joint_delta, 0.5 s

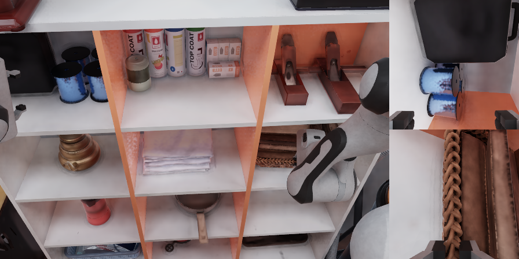R joints -24 73 9 -106 -24 211 -40, 601 -382 59, 57 13 -81, 82 -11 56, 10. L joints -25 5 44 -144 -127 124 106, 539 404 437, 89 -37 -26, 24 -10 97, 75. Camera -141 10 907, 74 -4 -67, -6 -100 -1

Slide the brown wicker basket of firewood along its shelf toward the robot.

R508481490473503502508490 L500500500500500500500502
